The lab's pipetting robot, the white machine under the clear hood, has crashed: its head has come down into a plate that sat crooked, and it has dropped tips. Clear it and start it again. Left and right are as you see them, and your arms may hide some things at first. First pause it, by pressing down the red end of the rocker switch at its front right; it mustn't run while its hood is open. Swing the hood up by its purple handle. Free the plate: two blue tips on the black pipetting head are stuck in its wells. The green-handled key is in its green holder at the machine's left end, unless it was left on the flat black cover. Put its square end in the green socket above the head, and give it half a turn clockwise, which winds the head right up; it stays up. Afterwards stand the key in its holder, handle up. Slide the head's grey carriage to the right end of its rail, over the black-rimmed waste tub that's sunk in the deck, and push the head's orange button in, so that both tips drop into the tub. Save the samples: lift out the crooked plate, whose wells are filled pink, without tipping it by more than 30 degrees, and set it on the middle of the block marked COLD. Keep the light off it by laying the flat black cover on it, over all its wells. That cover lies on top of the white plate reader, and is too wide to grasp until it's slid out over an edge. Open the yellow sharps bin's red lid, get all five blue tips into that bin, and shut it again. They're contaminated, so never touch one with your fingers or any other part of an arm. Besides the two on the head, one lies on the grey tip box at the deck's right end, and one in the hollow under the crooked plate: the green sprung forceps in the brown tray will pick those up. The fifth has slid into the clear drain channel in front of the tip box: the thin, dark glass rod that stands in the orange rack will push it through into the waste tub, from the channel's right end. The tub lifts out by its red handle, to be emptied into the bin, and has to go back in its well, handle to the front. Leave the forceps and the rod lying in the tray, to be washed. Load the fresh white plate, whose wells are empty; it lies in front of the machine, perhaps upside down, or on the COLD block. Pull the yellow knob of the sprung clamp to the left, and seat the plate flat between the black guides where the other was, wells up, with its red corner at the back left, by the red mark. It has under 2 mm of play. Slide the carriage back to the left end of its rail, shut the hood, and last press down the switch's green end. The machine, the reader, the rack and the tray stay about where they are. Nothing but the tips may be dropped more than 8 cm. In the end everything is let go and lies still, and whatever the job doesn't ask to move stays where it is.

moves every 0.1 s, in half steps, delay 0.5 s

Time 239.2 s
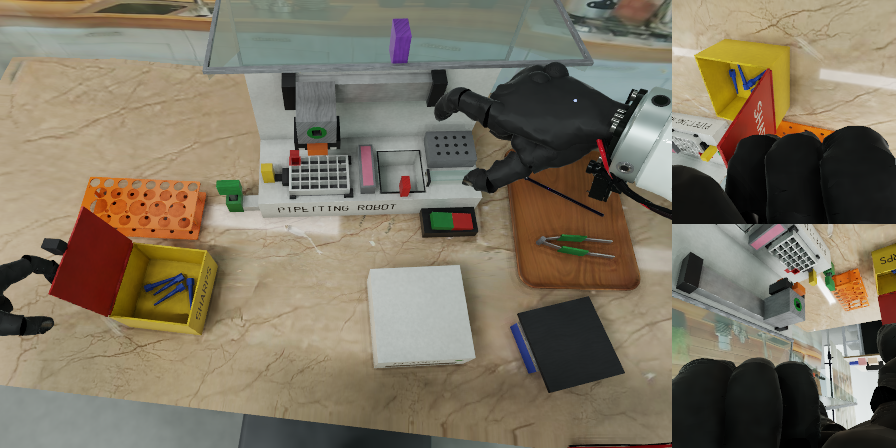C565 R539601326447585495541520411061e622575232 L409646288567572480476546585062e391599184

R526476538512500497500 L552512495
R517488527508502497500 L558518493
R503496508 L555522491
L551530491
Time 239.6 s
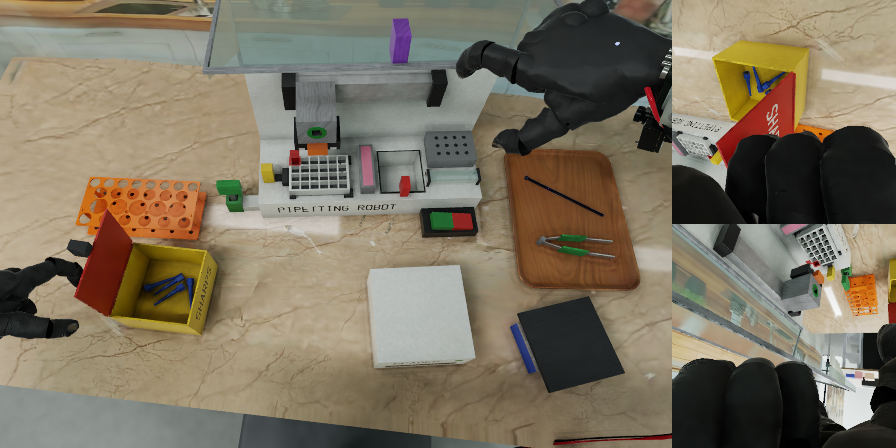C565 R543588330456590503547526416061e622573234 L417646287567572480476546585062e392600182

L550534493
L546538494
L544540494
L538544494
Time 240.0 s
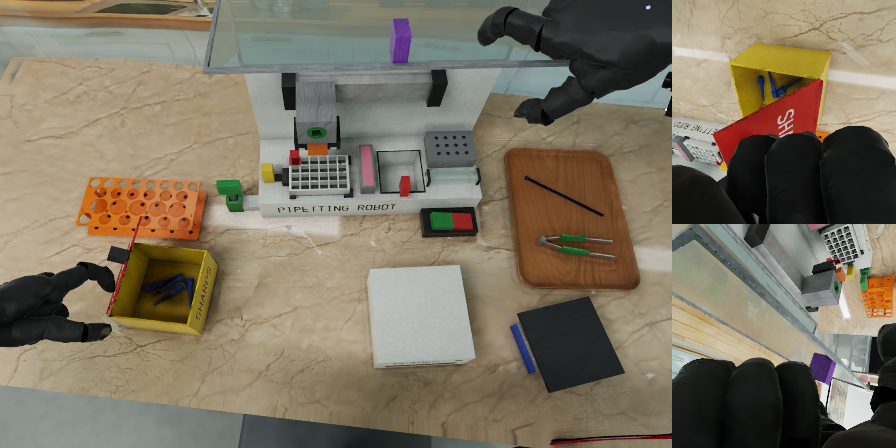C565 R547585335459591508547529417061e621572235 L427649286566572480475546585062e393600181

L534546497
L524550498
L518548498
L512542499
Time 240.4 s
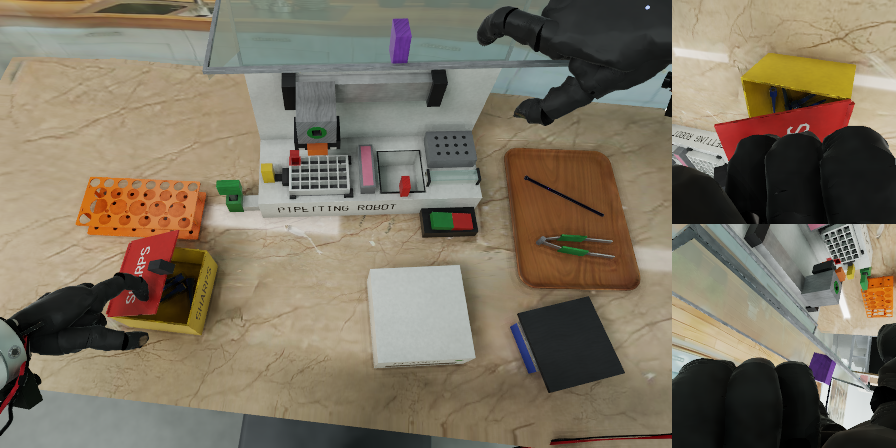C565 R546585334459591508547529417061e621572235 L435656285566572480475546585062e394601181

L508536499
L504520502
L500512498
L497498494
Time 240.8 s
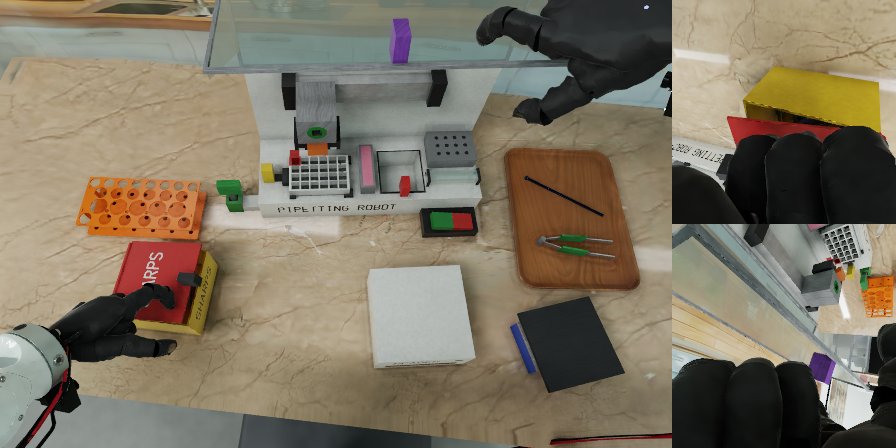C565 R546585335459591508547529417061e621572236 L440666284567572480476546585062e394603183

L497488494
L498484496
L500482500
L502484500
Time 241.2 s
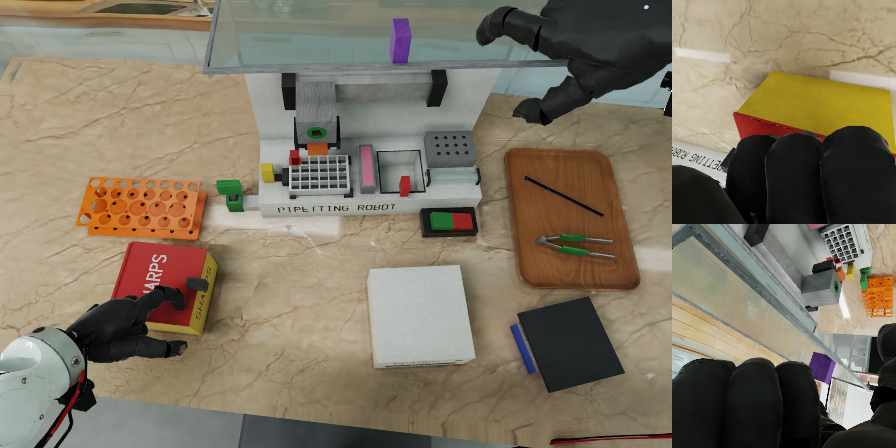C565 R546585335458591508547529417061e621572236 L442670285567572481476545586062e394605184

L502484500
L500484500
L500484500
L500490500
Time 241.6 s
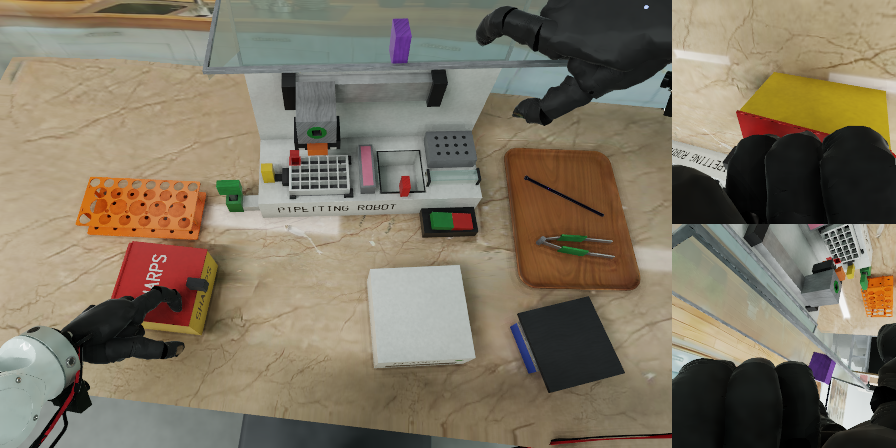C565 R546585335458591508547529417061e621572236 L441667284567572480476546585063e394604183

hold
hold
hold
hold
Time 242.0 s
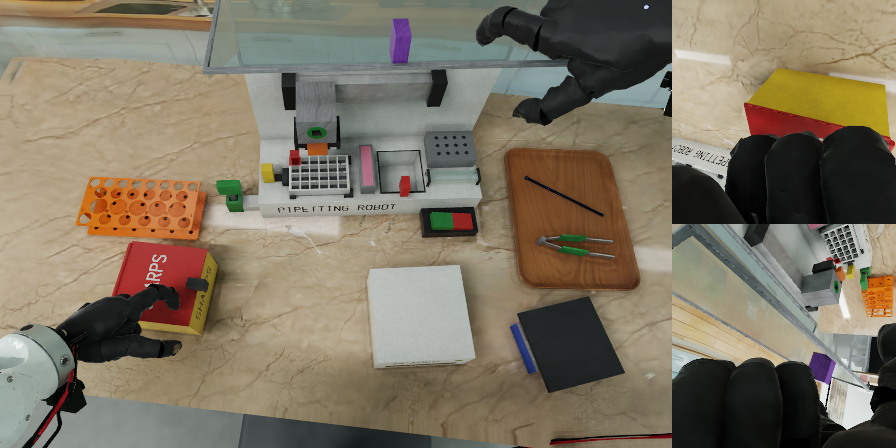C565 R546585335458591508547529417061e621572236 L441665284567572480476546585063e394604183

R481506514504502498500
R462514526509504493500
R454524522509502493500
R458530518507502493500
R476540504
R489548491
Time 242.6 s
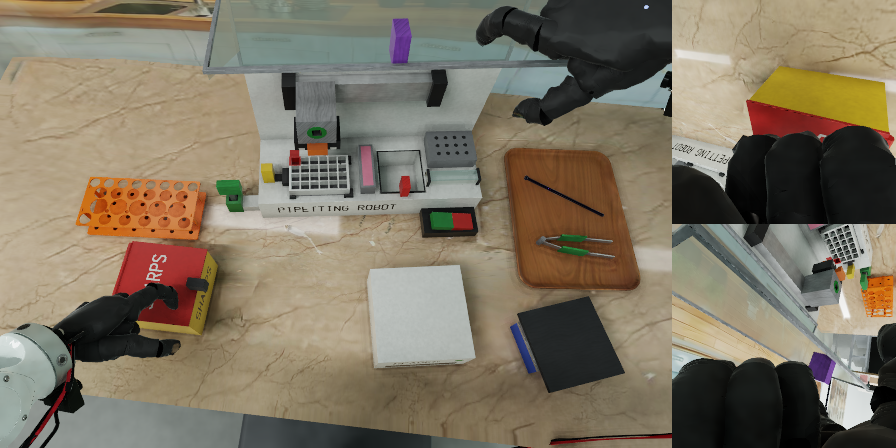C565 R546585336459591510546530417061e621572237 L441664284567572480476546585063e394603183

R502552476
R507548465
R506550459
R504558457
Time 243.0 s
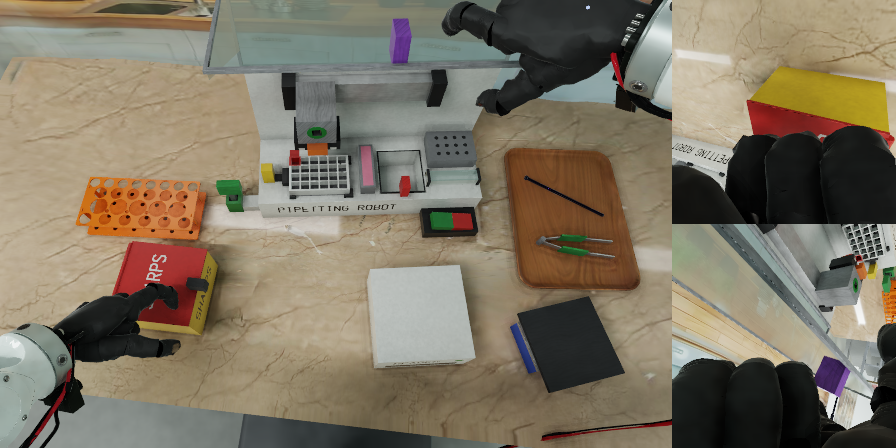C565 R538589340464592517546534418061e619573240 L441664284567572480476546585063e394603183

R504564459
R504566459
R507568463494502499500
R507568465494502499500
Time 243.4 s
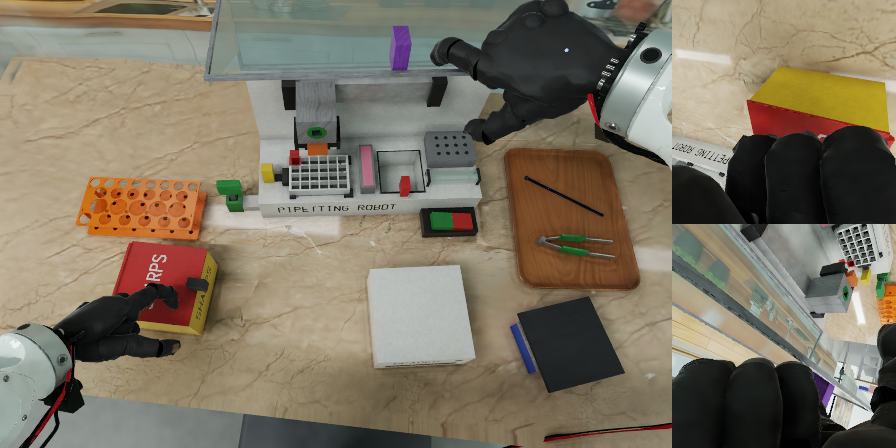C565 R538596336463591518546535418061e620575237 L441664284567572480476546585063e394603183

R507570469
R508572473
R506572475
R506570479
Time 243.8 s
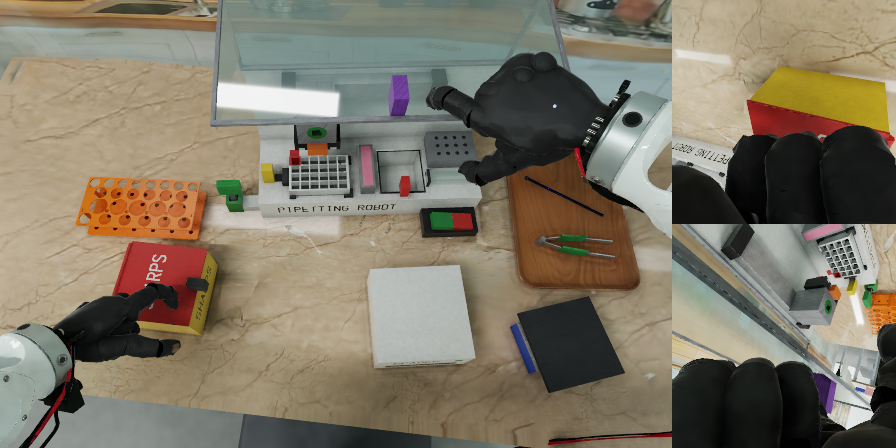C565 R538606328463591518546535419061e623577230 L441664284567572480476546585063e394603183

R506570483
R509570485
R507570489
R507570491
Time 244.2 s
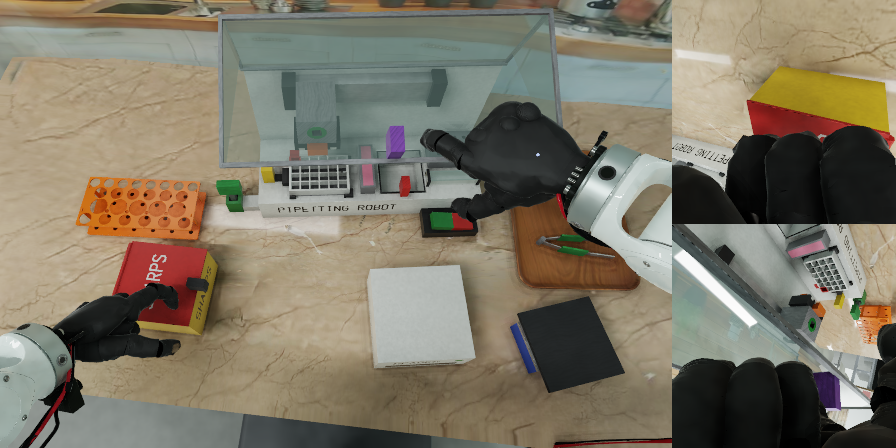C565 R538617323463591518546535418061e624578227 L441664284567572480476546585063e394603183

R506570495
R506570499
R504570504
R505568506
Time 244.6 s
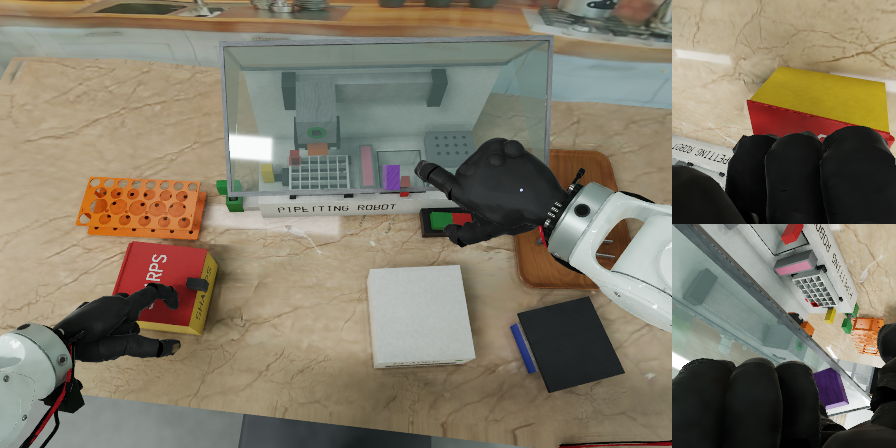C565 R538627321463591518547534418061e624580226 L441664284567572480476546585063e394603183

R505566508
R505564512e487534513
R503564516e483536516
R504562518
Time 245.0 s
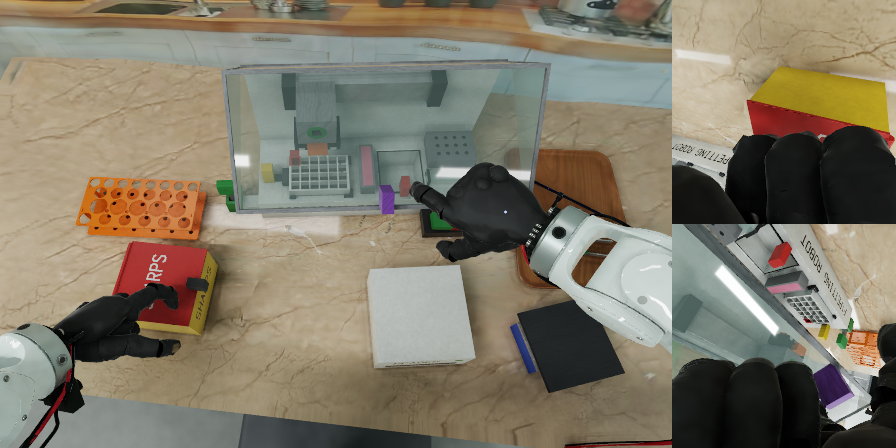C565 R538641321463591517546534418061e622584228 L441664284567572480476546585063e394603183

R502560520
R502560524
R503558528
R503556528
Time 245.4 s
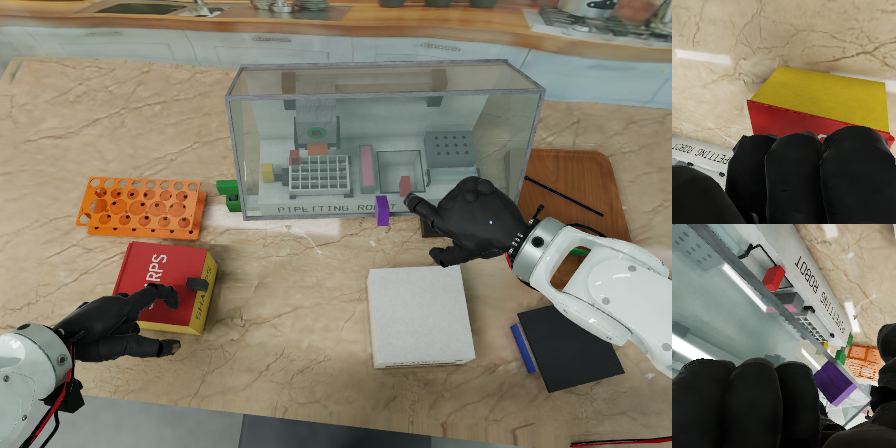C565 R538651323464592517546534418061e620589231 L441664284567572480476546585063e394603183

R503536516
R503532516
R502534520
R502534520
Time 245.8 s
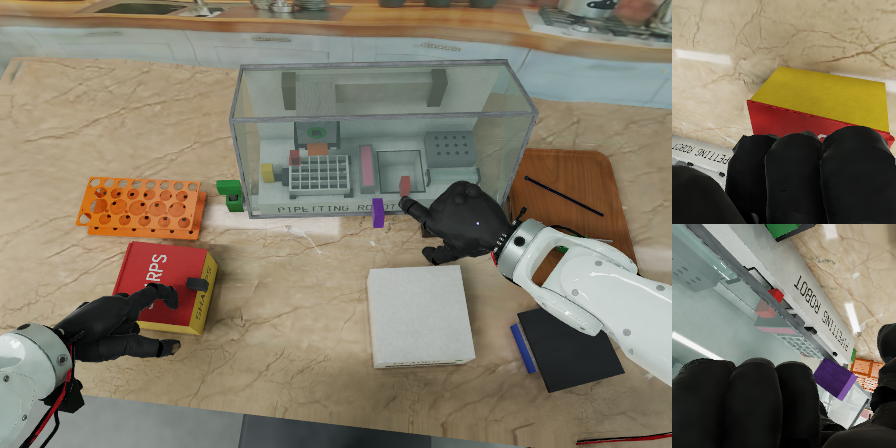C565 R538663329463592517546534418061e616595236 L441664284567572480476546585063e394603183

R503522510
R503520508
R503520510
R503520510
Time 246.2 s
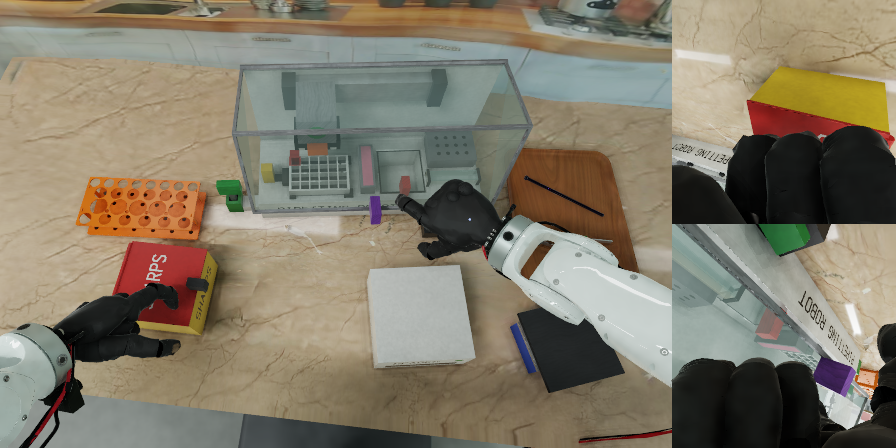C565 R538669333464592517546533418061e612599240 L441664284567572480476546585063e394603183

R503518508
R503518508
R503518508
R503518508
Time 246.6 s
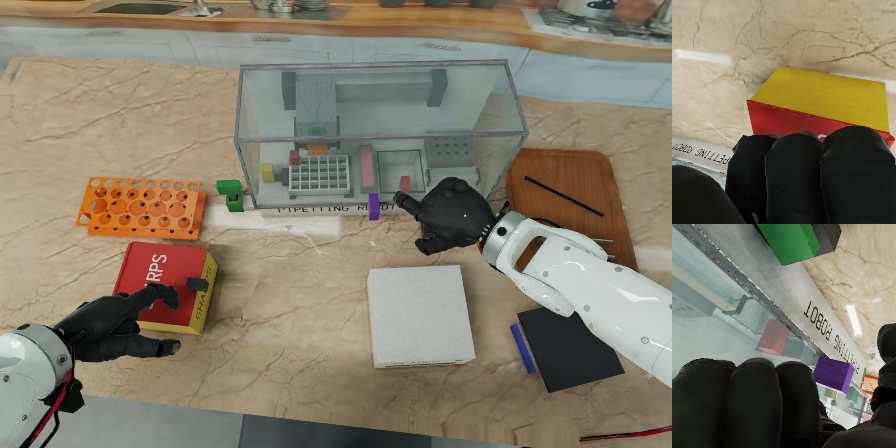C565 R538672336464592517546533418061e610601243 L441664284567572480476546585063e394603183

R505512506
R507506505
R506504503
R506504503
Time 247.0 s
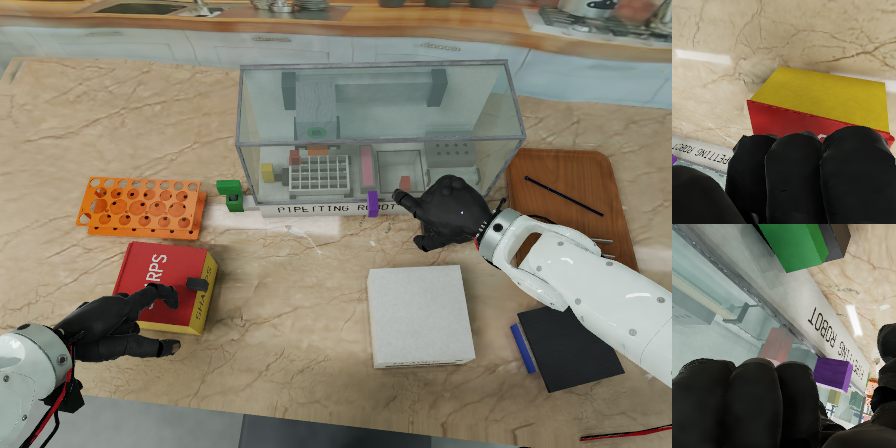C565 R537675338463592517546533418061e608602244 L441664284567572480476546585063e394603183

R506504503
R506504503
R506504503
R506504503
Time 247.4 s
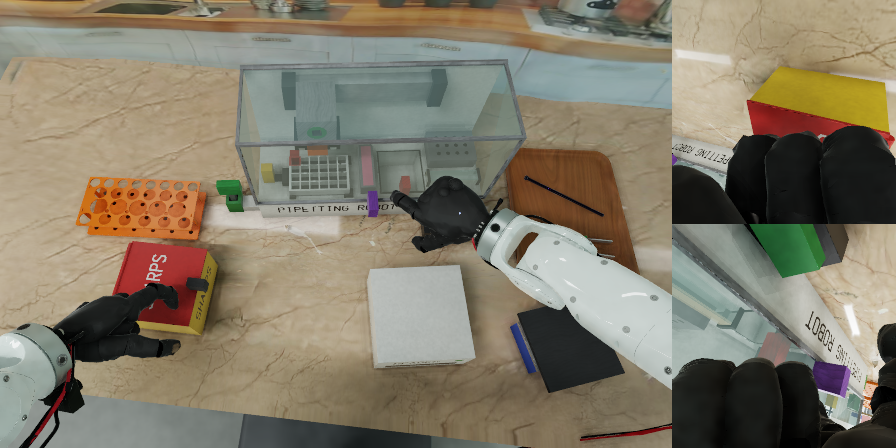C565 R537676338463592516547533418061e608602245 L441664284567572480476546585063e394603183

R508488483500502498506
R510470461500502498506
R525468464489502491500
R540474478478504484500
R550476493484504483500
R554482499489504485500
R556496497489504485500
R556498499491502485500
R554510499491502485500
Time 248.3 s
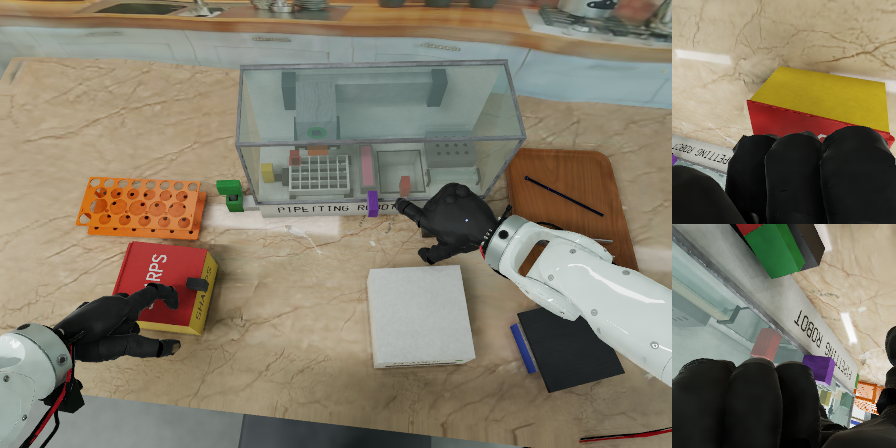C565 R540672332468594511547525415066e612599241 L441664284567572480476546585063e394603183

R556518501488502483500
R538534500484502479500
R518542504482502478500
R500548502489500487500
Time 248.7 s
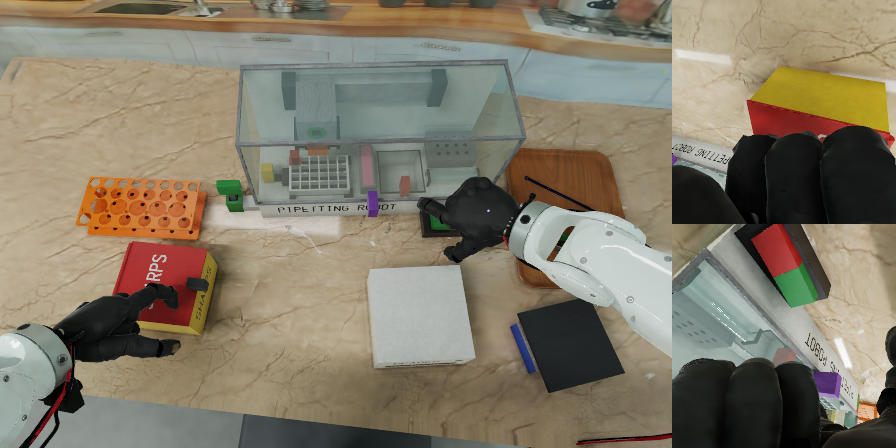C565 R551670331480598502548511413066e615593240 L441664284567572480476546585063e394603183

R498548502
R504546496
R503540492
R504524496
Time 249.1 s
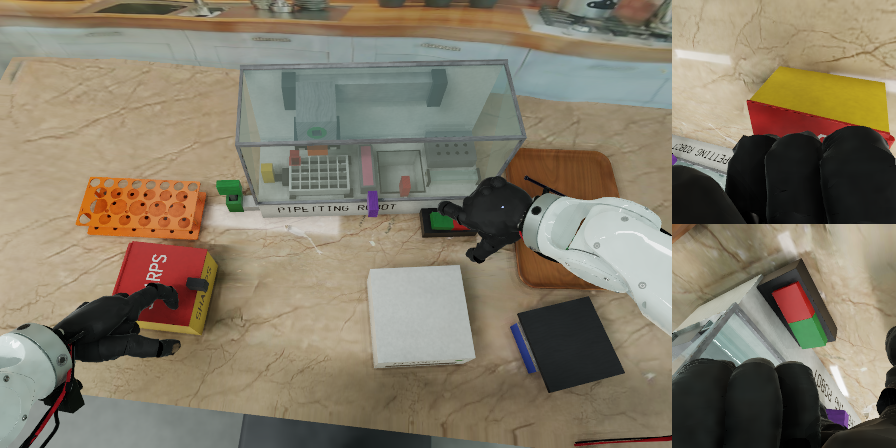C565 R559674331492599493547498412066e615592241 L441664284567572480476546585063e394603183

R505514493
R507482491
R507456491
R504430484500500500510
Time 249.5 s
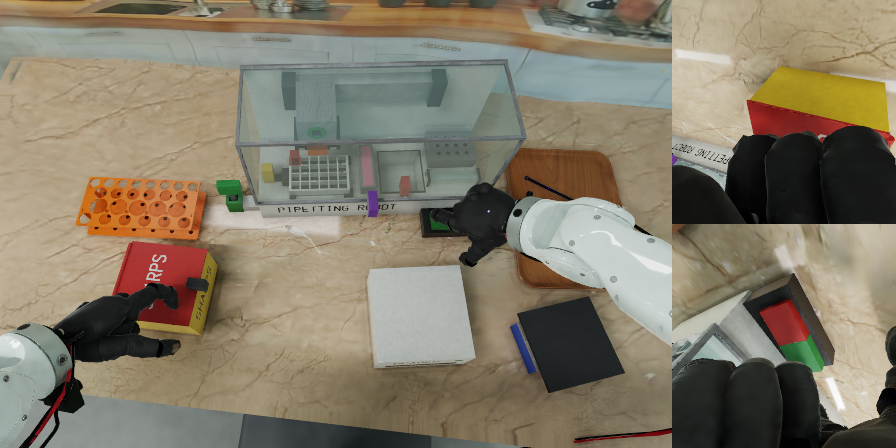C565 R558682332495600491547494412066e612595245 L441664284567572480476546585063e394603183

R502416476500500500510
R500410462500500500518
R500406456502500500514
R502444474502500500506
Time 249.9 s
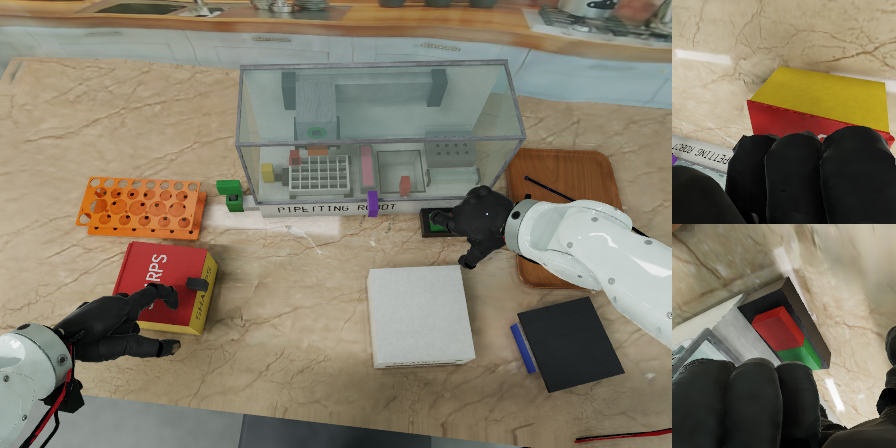C565 R558680331496599490547493412066e613593243 L441664284567572480476546585063e394603183

R503480494
R506500497
R506500499
R504500500
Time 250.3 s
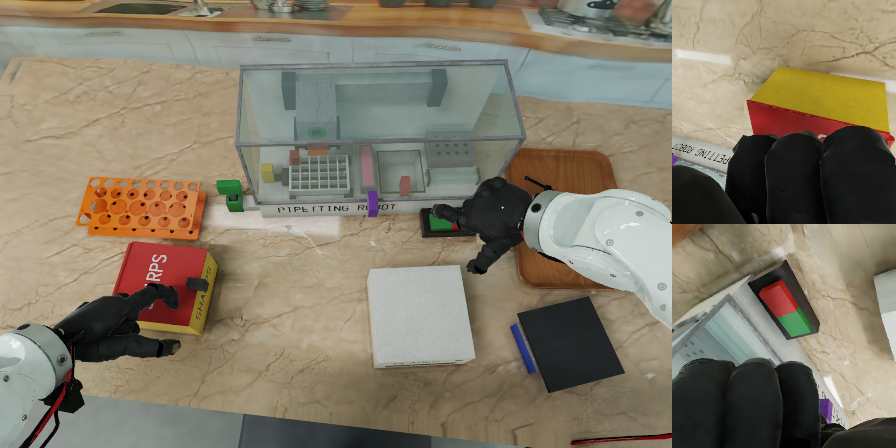C565 R557662323496599489547492412088e618587238 L441664284567572480476546585063e394603183

R504500500
R504500500
hold
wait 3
R501518510500502502493
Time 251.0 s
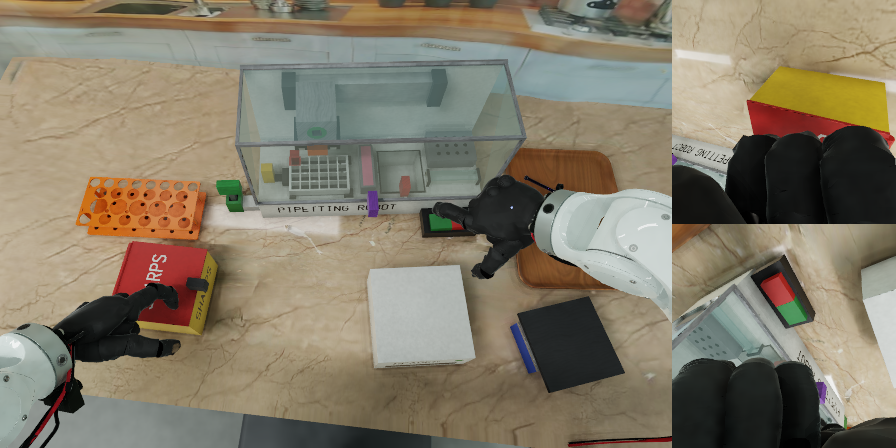C565 R558660323496599490547493412089e620585235 L441664284567572480476546585063e394603183

R500536522500504502493
R504548524500502500483
R508550521500500500486
R508552521
R502554520498498498500
R493556511
R488556505496500500500
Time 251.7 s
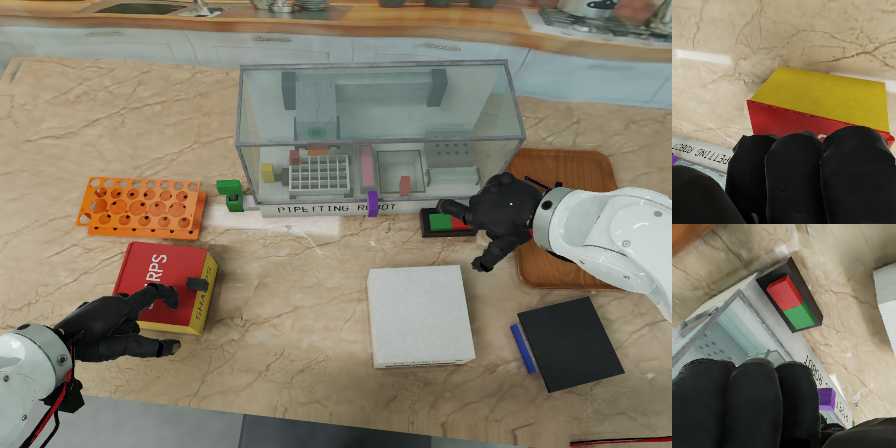C565 R559664327495599491545495411074e618587237 L441664284567572480476546585063e394603183

R490556499
R494554499
R496546496
R497538494
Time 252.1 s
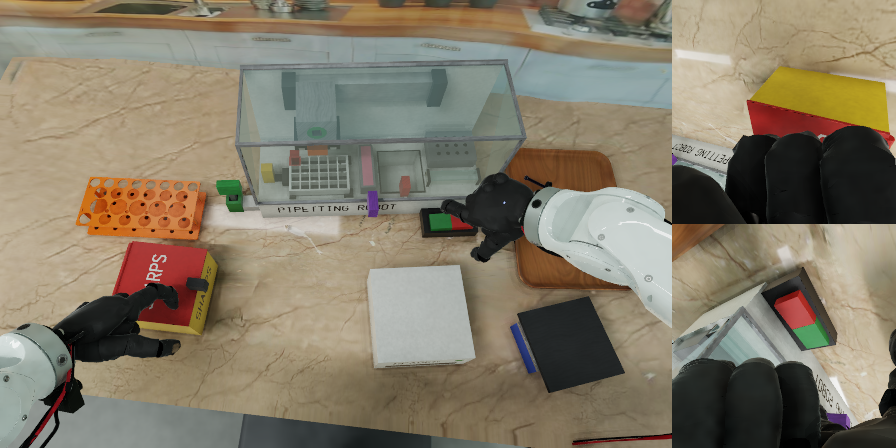C565 R560672331496600492545494411069e615591241 L441664284567572480476546585063e394603183

R497522494
R499516492
R499486490
R499458490
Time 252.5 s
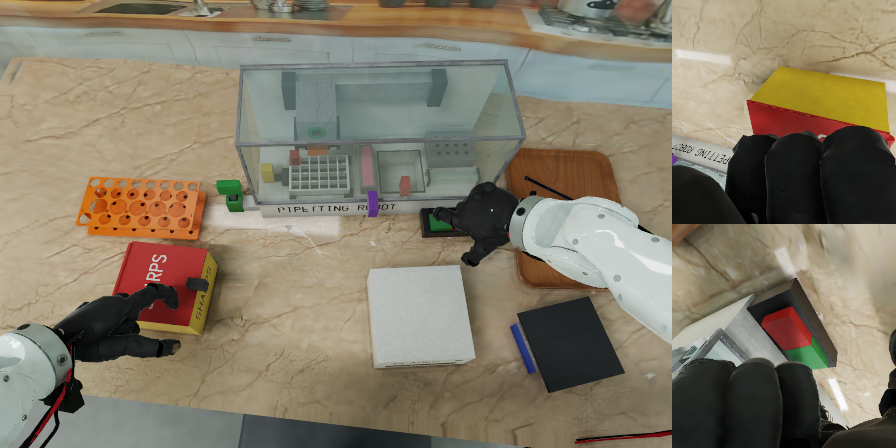C565 R559683332495599490545493411069e612595245 L441664284567572480476546585063e394603183

R498430484500498500508
R496414478502498500508
R494406462502500500518
R494400454502500500515
